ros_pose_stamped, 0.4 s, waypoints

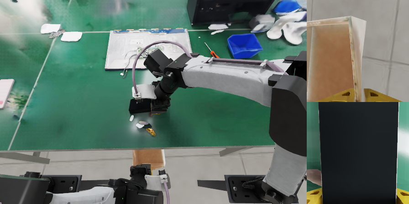R 297 -1 32, 2 36 -93, 99 11 7, 48. L 60 16 -68, 49 -33 -81, -87 -14 -47, 4. Camera 28 -9 563, 46 1 -89, 0 -100 -1
right_pose: {position: {x: 0.2969, y: -0.0011, z: 0.0325}, orientation: {x: -0.650, y: -0.737, z: -0.145, w: 0.115}}
right_gripper: {position: 0.0483}
left_pose: {position: {x: 0.0603, y: 0.0157, z: -0.0677}, orientation: {x: -0.689, y: 0.655, z: -0.306, w: 0.051}}
left_gripper: {position: 0.0044}

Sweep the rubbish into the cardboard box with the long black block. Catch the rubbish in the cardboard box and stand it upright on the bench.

right_pose: {position: {x: 0.2262, y: -0.0047, z: 0.0236}, orientation: {x: -0.650, y: -0.742, z: -0.114, w: 0.115}}
right_gripper: {position: 0.0037}
left_pose: {position: {x: 0.0603, y: 0.0158, z: -0.0676}, orientation: {x: -0.690, y: 0.654, z: -0.306, w: 0.050}}
left_gripper: {position: 0.0000}
